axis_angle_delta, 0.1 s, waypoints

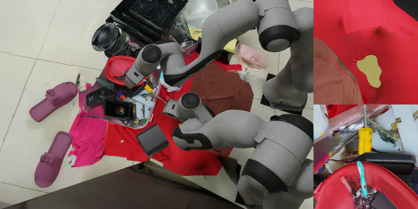R 651 -54 174, 24 -10 -97, 37 93 0, 24. L 397 73 100, 0 0 -100, 100 -2 0, 45. Camera 401 431 1376, 10 -29 -95, -94 -33 0

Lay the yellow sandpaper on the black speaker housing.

right position: 0.0 0.0 0.0; rotation: -0.03 0.99 -0.10 0.4; gripper: 2.7
left position: 0.1 2.2 -5.8; rotation: -0.21 -0.91 0.36 0.2; gripper: 4.6
